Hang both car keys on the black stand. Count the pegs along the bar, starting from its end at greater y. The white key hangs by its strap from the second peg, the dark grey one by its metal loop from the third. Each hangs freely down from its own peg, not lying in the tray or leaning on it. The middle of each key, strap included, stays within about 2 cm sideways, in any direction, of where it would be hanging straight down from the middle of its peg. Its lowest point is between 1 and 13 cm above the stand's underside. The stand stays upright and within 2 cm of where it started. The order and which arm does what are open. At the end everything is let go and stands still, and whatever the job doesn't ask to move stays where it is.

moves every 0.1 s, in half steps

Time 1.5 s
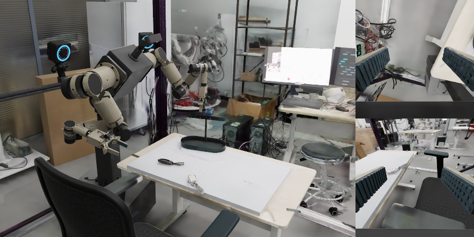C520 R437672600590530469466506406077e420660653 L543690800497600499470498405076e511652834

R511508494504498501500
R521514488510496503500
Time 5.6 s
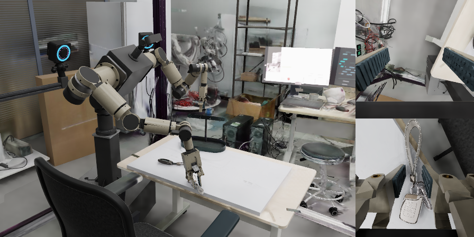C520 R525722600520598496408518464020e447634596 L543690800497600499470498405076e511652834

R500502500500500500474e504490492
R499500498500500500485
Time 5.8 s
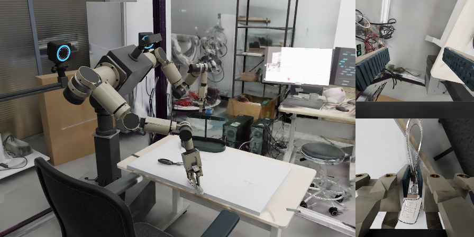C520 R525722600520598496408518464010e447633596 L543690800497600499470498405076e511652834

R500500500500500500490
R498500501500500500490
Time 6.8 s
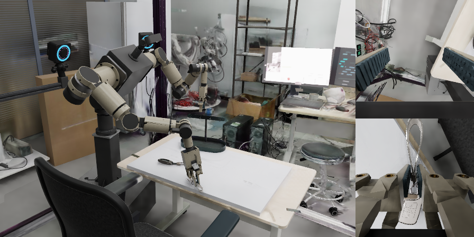C520 R525717601521598497409518463010e446632593 L543690800497600499470498405076e511652834

R500438519500488494491e489486464
R510448552502470482491e475506460
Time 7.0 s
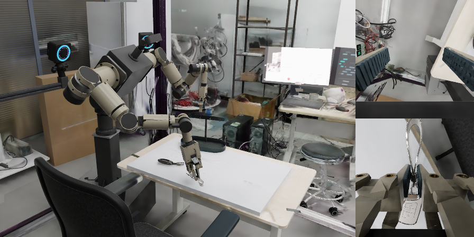C520 R526711605525597499413522456010e444632590 L543690800497600499470498405076e511652834

R520466580503452471491
R519476595504448469491
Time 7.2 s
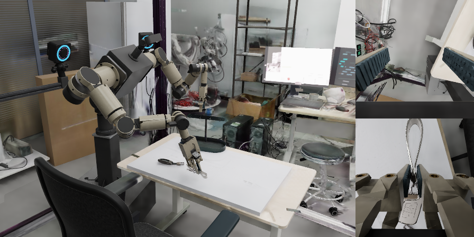C520 R528708612533594504422530445010e442635587 L543690800497600499470498405076e511652834

R517478600503448467491
R513478602502448465491
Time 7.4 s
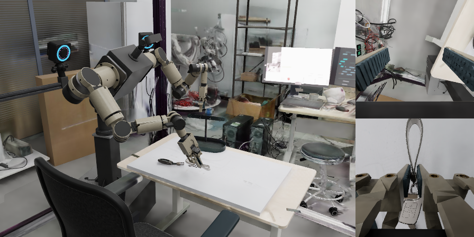C520 R531704626546587516445542428010e437640586 L543690800497600499470498405076e511652834

R512476604502446465491
R509476603500448464491
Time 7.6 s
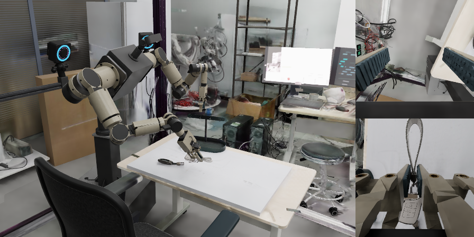C520 R533701638554580527468549419010e434644586 L543690800497600499470498405076e511652834

R508476605499450462491e473544520
R505476609499450462491e476546528
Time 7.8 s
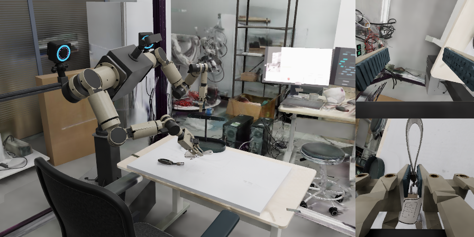C520 R534698649559571538493551414010e432648588 L543690800497600499470498405076e511652834

R504474611501452461491
R499472611498452460491
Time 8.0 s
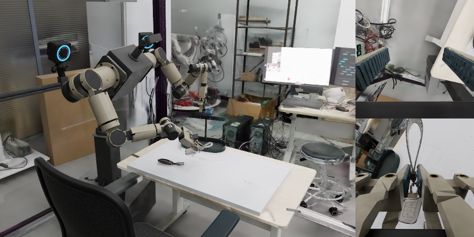C520 R534696659561564547511551415010e430651590 L543690800497600499470498405076e511652834

R498474613498454458491
R497474616498454458491e497536556
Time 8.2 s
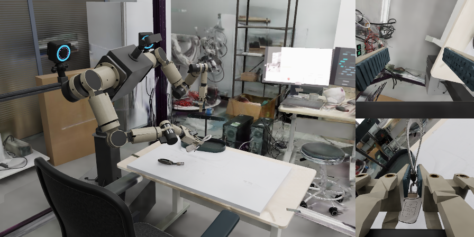C520 R534692675561552560541544420010e430654595 L543690800497600499470498405076e511652834

R494476613496456459491e498538571
R494478613498460458491
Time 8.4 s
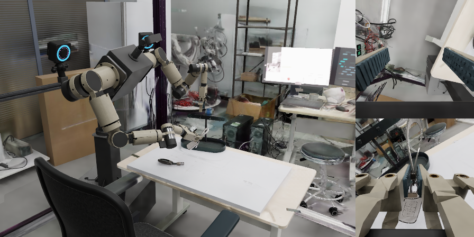C520 R534689687558543569561534428010e430658604 L543690800497600499470498405076e511652834

R490480610498460458491
R489488606497464463491
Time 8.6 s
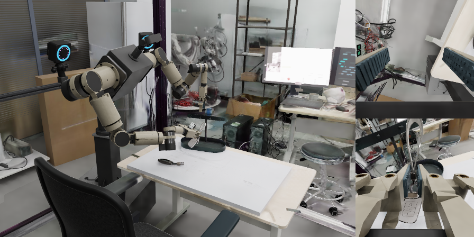C520 R532688699553536577576522438010e431660613 L543690800497600499470498405076e511652834

R490494601497468463491
R491500582497474469491
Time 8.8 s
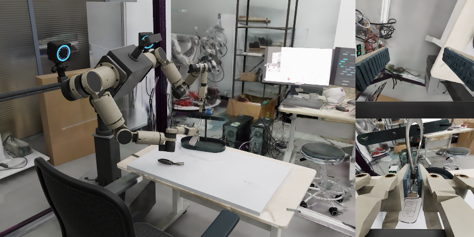C520 R531688709548530582584510447010e433660621 L543690800497600499470498405076e511652834

R493506562498480477491
R495506540498488484491
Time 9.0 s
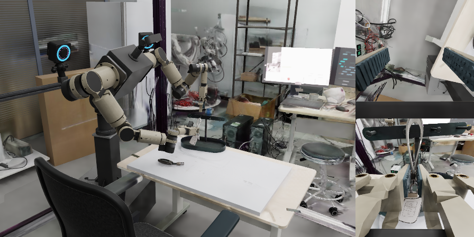C520 R530689715545527585588502453010e435659627 L543690800497600499470498405076e511652834

R496502525501494491491
R498500511
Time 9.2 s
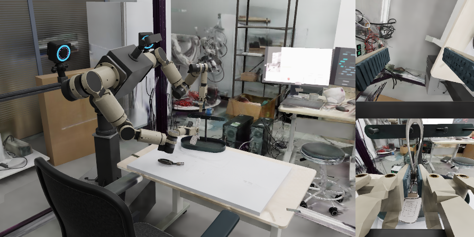C520 R530690717544526586589500455010e435658629 L543690800497600499470498405076e511652834

hold
hold
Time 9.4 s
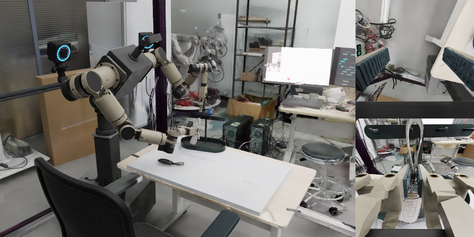C520 R530690717543526586589500455010e435658629 L543690800497600499470498405076e511652834

hold
R501496510499500496491
R504496518496498495491
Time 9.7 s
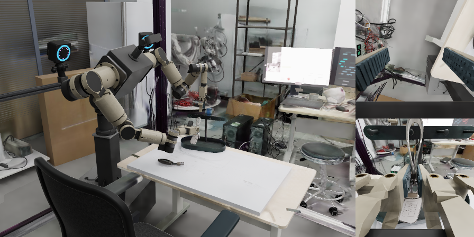C520 R530689719544526586589499455010e436658630 L543690800497600499470498405076e511652834

R505496520496498495490
R505496520
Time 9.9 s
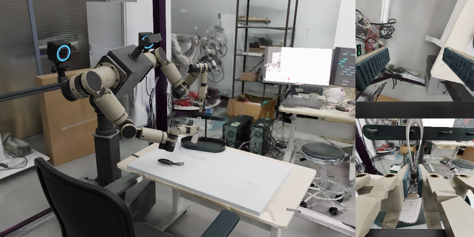C520 R531689721544526586589497455010e437657631 L543690800497600499470498405076e511652834

R504498516
R506498511
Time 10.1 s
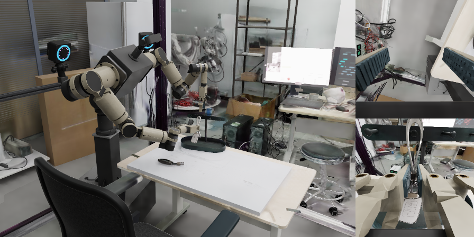C520 R531689722544526586590496456010e437656632 L543690800497600499470498405076e511652834

R506498511
R506498511e512490498
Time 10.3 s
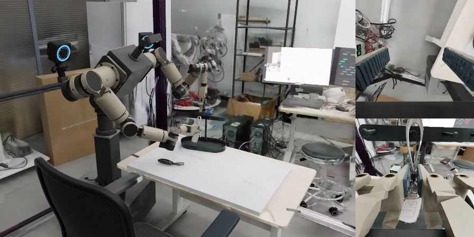C520 R532688724544526586589496455010e438655633 L543690800497600499470498405076e511652834

R506500511e511490496
R503502509
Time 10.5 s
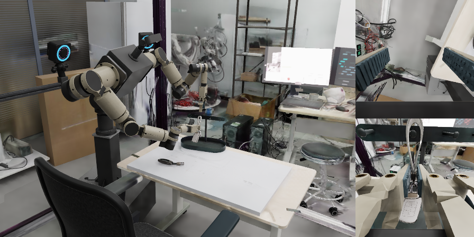C520 R533689725544526586590496456010e439654633 L543690800497600499470498405076e511652834

R502498506
hold
